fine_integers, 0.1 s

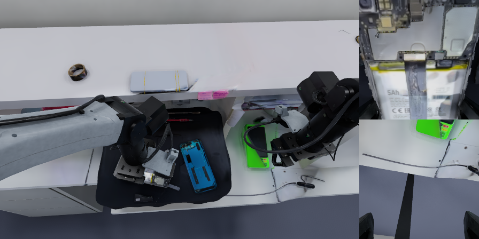R 237 -315 102, -1 0 -100, 21 -98 0, 82. L 251 82 37, -4 -1 -100, -96 26 3, 69. Camera 55 -1 570, 56 -6 -83, -6 -100 3
23715,-31452,10153,-31242,-3243,165,8178,25102,8238,3668,18855,-24724,-274,6897

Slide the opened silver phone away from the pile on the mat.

23701,-31437,10172,-31242,-3253,143,8113,25858,7475,5185,18862,-24753,448,6460
